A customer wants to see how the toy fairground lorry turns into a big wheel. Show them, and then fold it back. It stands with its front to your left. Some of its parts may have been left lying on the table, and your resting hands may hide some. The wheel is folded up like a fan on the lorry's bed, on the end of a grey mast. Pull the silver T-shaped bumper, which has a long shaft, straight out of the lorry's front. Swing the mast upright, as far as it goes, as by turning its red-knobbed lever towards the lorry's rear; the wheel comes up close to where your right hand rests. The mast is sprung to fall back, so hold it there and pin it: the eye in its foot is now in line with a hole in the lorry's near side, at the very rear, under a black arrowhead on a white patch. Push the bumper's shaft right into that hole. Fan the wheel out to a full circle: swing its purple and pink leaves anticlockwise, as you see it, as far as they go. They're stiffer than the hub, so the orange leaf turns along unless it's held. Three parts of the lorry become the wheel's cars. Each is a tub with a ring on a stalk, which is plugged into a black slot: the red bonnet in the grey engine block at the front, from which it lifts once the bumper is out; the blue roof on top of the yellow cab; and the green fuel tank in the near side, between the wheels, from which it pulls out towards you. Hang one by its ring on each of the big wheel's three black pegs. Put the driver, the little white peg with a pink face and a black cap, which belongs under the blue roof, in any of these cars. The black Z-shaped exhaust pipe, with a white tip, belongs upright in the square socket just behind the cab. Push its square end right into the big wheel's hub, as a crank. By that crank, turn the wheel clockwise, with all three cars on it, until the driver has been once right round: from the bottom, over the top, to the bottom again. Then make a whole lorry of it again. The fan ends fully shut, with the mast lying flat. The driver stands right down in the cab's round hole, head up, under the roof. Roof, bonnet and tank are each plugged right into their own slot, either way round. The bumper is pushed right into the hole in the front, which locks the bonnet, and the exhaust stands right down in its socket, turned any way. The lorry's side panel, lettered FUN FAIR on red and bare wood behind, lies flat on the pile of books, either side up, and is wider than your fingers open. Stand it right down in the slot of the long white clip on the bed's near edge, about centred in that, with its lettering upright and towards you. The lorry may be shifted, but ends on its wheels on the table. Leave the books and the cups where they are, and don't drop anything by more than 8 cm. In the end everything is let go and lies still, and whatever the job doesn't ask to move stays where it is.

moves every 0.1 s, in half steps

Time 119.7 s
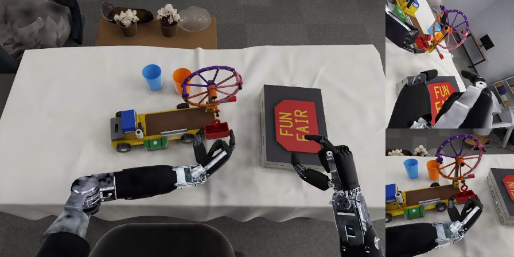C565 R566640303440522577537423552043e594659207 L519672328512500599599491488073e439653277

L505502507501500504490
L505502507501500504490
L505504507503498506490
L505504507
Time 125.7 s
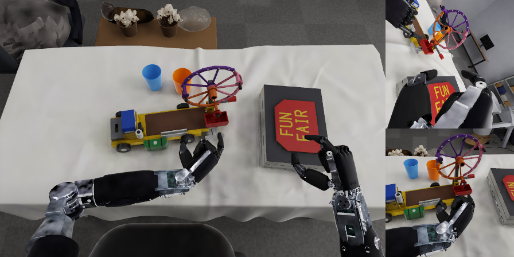C565 R566640303440522577537423552044e594659207 L508666321505521598597477500085e427655273

L481492492489496493500
L479488493487496490500
L475486491487496490500e481516480
L475488491485494490500e481520476
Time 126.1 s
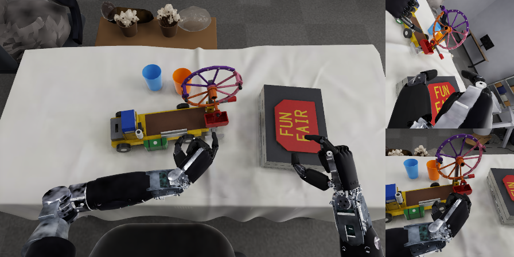C565 R566640303440522577537423552044e594659207 L504664319504530595595470505085e424656271

L483496494489496493500
L483494496491496493500
L479490495487496492500
L475486493485494490500
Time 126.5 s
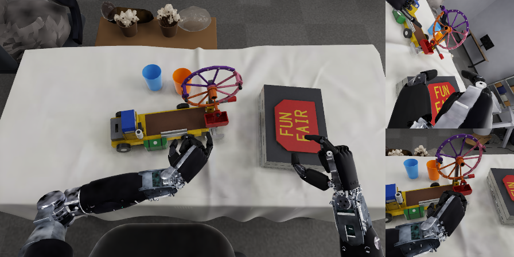C565 R566640303440522577537423552044e594659207 L500662318503538592593466511085e421658268

L475488493487494490500e487518478
L475488495487494490500e489522475
L475490493482494488500
L473488496482494488500
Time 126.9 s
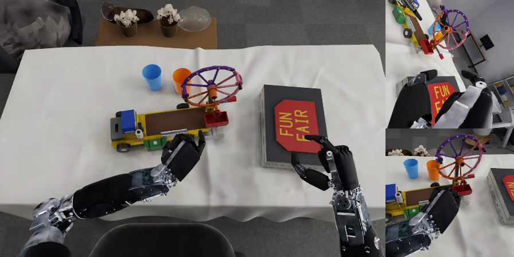C565 R566640303440522577537423552044e594659207 L495659317503548587590460519085e418660265

L475490497487494492500
L475490497487494492500
L475490497485494490500e495514480
L473490498484492488500e497516480
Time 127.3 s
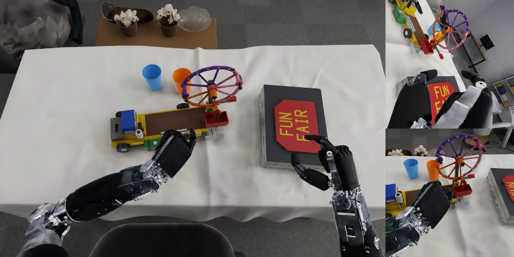C565 R566640303440522577537423552044e594659207 L490657316503557582586457528085e416661262

L479492497485494490500
L478490499487494492500
L474490500485492490500
L471490498482492488500
